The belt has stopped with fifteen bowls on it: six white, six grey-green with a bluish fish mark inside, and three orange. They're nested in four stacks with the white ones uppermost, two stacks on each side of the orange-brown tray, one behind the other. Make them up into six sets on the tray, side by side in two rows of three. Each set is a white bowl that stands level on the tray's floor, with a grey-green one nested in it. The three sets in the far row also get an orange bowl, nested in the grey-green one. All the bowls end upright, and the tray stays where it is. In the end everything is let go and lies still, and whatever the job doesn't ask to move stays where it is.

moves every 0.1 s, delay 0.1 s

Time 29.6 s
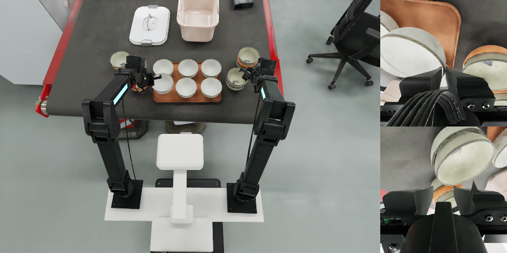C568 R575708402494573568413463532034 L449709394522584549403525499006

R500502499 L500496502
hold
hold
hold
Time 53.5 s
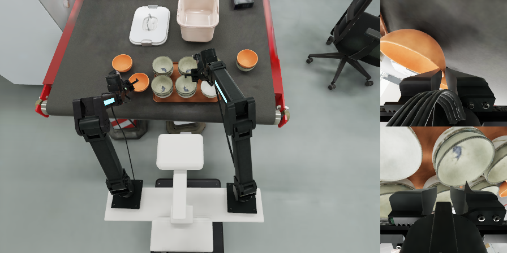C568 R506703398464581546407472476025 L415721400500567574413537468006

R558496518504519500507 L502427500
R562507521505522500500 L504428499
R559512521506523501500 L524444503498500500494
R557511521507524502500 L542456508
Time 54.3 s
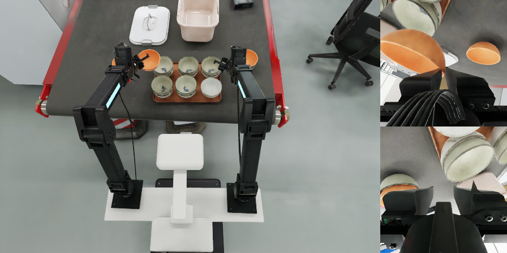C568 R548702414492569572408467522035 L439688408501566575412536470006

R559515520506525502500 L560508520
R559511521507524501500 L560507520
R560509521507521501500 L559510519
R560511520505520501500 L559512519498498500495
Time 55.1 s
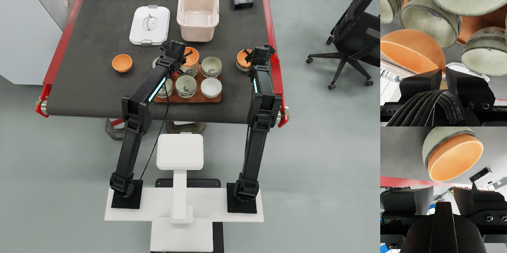C568 R587707429524558578429456554035 L484699422501568573411534469006

R501508497497501499500 L495498501
R500508498 L495497502
R501509497 L497499501
R501509497 L498499501
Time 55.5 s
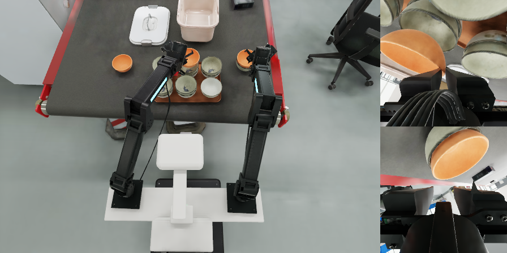C568 R588707429525558578429456555035 L483699422500569573411534468006

R501508498
R501507498
R501503499
hold
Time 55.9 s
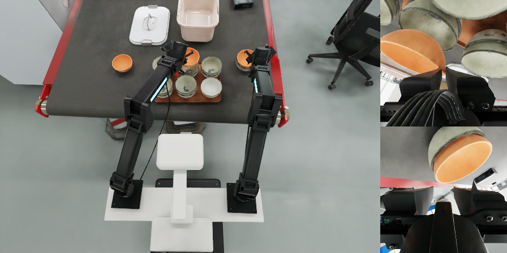C568 R588709428525559577429457556035 L483699422499568573412533467006

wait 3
R502507504 L499511498499500499494
R503515509 L499522495498500498495
R503519508 L499524496
R502517505 L502514500501500497495
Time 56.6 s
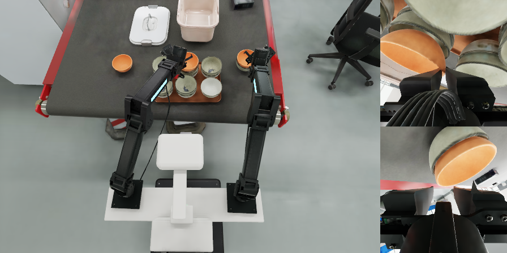C568 R589713430525560576429458557035 L482707421498571570412532466006

R502510503 L503505502503500497495
R502505503 L502505500
R501502502502500499465 L501503499500501499519
R501500501501500500465 L500502497498501500519
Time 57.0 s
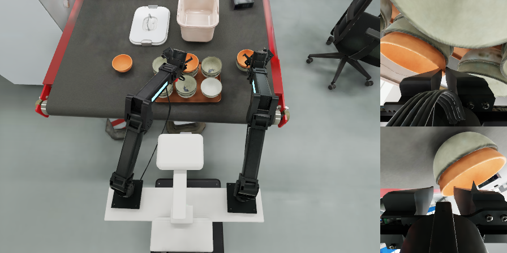C568 R589718431525560576429458557028 L483710422500569573413535466008

R501499501501500500479 L500501497498501500514
R500500501500500500494 L501500498
R499499501501500500495 L501488499
R500499501501500500495 L501477498
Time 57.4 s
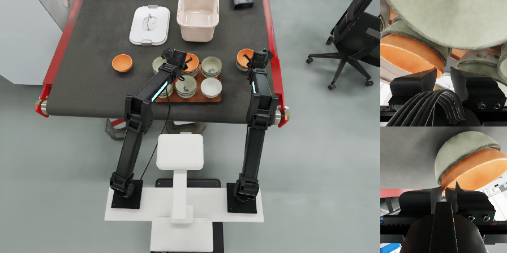C568 R589718431526560576429458557006 L482710421499570572413535465023

R500490500 L491466498
R500481500 L481459498500499500500
R499472500 L458469501501497500512
R500467500 L439486503501496501512
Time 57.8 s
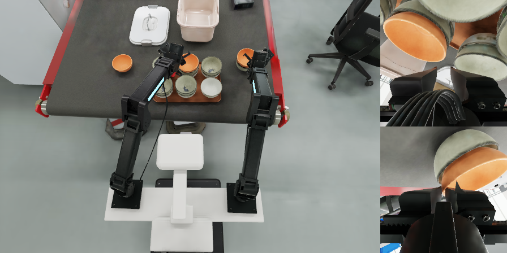C568 R589716431526560576429459557006 L478700421499570572413535465026

R492465498501498500495 L430504505501496501507
R485465497500496500495 L432511506501496501500
R467466495499490500495 L437509506502496500500
R453468492498486499495 L438507506503496500500
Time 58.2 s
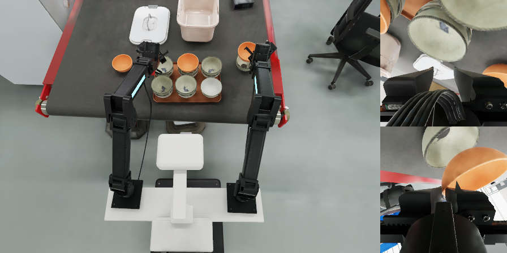C568 R586703430524559577427459555006 L451703423492570571416534457035

R444470491498482499495 L436507507503496501500
R443472491497480498495 L435507507503495501500
R445475490497480498495 L436509507503496501500
R446475488497481498495 L437516506501496501500
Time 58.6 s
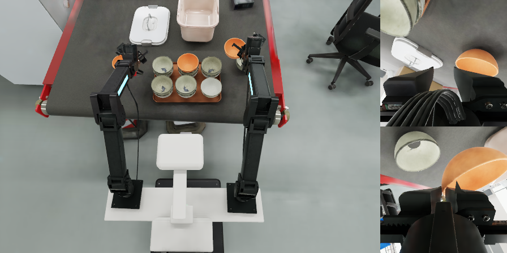C568 R569693428510560579418460541006 L428705425487568572420535452035

R443482489498482499495 L437519505500497501500
R441489489498483499495 L437517505500497500500
R454507492498487499495 L445511506
R469522493498491499495 L453510505501500501500
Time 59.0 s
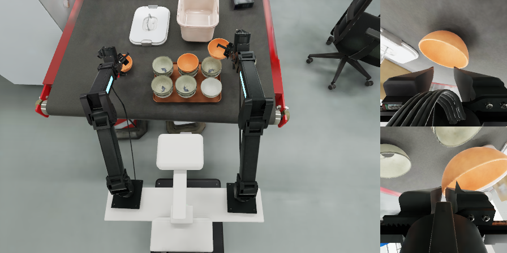C568 R548686424494563578410463522006 L402711427481568571424535446035

R489518497500496500495 L477508503
R498505501 L496505501
R500495503 L507502502499503499500
R500495501 L507501502
